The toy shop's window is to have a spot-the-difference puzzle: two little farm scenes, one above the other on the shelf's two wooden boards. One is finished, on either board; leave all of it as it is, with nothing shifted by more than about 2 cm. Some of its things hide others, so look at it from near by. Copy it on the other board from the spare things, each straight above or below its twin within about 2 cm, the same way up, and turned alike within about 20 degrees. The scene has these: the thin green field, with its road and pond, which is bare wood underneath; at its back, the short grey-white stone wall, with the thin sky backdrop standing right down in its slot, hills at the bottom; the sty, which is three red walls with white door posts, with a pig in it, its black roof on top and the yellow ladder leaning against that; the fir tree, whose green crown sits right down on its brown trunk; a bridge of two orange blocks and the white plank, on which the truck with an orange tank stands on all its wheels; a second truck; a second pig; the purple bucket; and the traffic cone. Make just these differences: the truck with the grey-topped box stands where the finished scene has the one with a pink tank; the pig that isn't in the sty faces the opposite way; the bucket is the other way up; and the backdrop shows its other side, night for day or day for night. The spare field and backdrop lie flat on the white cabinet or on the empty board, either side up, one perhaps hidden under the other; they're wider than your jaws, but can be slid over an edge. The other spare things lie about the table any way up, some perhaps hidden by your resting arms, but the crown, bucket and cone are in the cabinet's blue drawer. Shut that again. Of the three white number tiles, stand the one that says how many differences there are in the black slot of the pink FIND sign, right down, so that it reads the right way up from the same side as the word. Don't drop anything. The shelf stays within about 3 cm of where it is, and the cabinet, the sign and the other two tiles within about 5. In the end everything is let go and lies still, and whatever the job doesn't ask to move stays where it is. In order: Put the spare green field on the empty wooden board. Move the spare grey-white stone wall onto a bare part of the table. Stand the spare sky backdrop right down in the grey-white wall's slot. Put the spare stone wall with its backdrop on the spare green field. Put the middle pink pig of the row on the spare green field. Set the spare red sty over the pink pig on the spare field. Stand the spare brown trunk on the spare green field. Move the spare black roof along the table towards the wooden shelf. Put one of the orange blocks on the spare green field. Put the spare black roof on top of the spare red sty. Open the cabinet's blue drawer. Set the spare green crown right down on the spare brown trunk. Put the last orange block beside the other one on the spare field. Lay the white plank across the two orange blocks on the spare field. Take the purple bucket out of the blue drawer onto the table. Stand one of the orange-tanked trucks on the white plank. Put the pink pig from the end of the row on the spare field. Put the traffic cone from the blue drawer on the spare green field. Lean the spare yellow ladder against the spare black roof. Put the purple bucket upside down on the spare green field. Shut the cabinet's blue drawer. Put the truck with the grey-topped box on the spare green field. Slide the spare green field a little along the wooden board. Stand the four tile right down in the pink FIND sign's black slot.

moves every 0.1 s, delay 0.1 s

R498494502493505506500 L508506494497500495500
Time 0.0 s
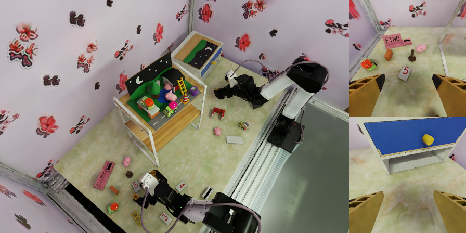C558 R558743450442545567576501565093 L461742314424546546553502585093

R496488504485509512500 L517512489493501490500
R492468508477516524500 L522501484492501489500
R486445513473521534500 L524488483492501490500
R485433516469525540500 L517468484493501495500
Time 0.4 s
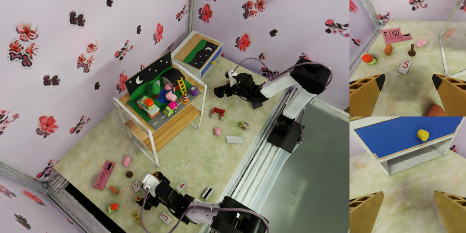C558 R557740451443549566581518556093 L465742312428553545553502585093

R487434517464526541500 L508455486494501499500
R487458520458527535500 L493435490497501505500
R486478524453528530500 L485423493499501509500
R485499527450529524500 L482418494500501512500
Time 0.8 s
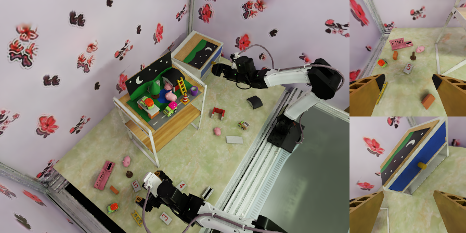C558 R551719458441545567574563524093 L466725309425551543553505585093

R485516528448530520500 L483416495500501513500
R490527525451530514500 L486415494500501514500
R493528522455529511500 L487412493500501515500
R493508520469522510500 L488415495500501515500
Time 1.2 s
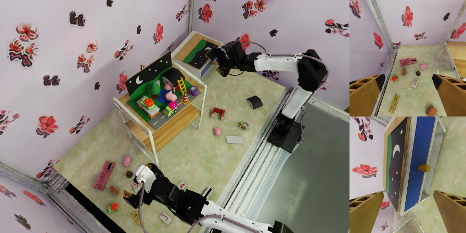C558 R544720469448562559559576472093 L459699307418539543550511586093

R492489519482516509500 L489419497500502514500
R497494509491509505500 L497420503501504514500
R500507503495505502500 L503420508501506513500
R504517499496503499500 L513419513502508513500
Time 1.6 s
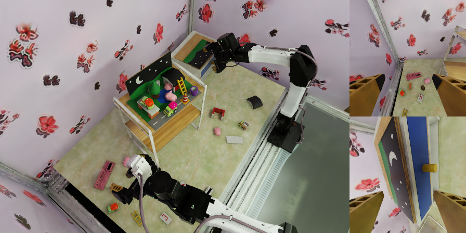C558 R541718473451568555547574451093 L455672307414524544548517586093

R504516499496502498500 L520418516503510513500
R502511501 L531424524506514510500
R501507502 L539431531508518507500
R501507502 L549446540509522502500
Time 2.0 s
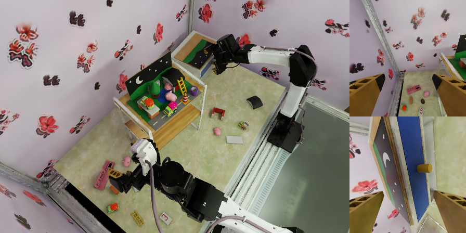C558 R541720473452569554546572449093 L460646311415509552553519583093

R501507502 L556457545509525498500
R501506502 L562478550507528492500
R502503502 L565492551505530488500
R502500501 L565514547498529483500
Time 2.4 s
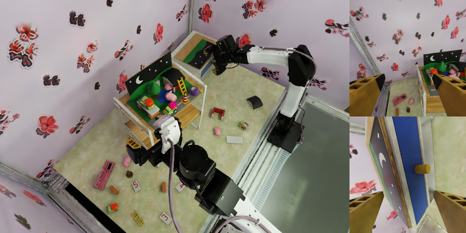C558 R541722473452570553547571448093 L478633326432503573573514567093

L564528543493527480500
L552551533485521478500
L540569525478516478500
L524560514481509483500
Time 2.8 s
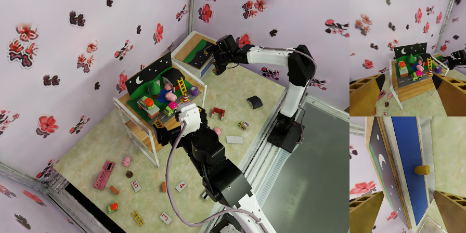C558 R542722473453570553547571447093 L496642340456520588590504544093

L514547508485505487500
L507519501494502494500
L504495497501500500500
L503489497503500502500
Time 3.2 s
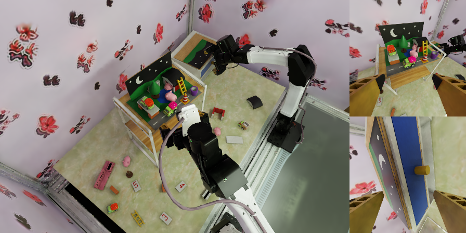C558 R542722473453570553546571447093 L500655343464537585592500539093

L503489498503500502500
L503489498503500502500
L503489498503500502500
L503489498503501501500
L504489498503501501500
L503489498503500502500
L503489498503500502500
L503490498503500501500
L501492498
L500496499
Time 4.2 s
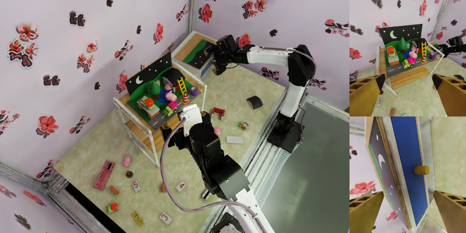C558 R542722473453571553547571447093 L501653343464535586592500539093

hold
hold
hold
R494492507502499502500
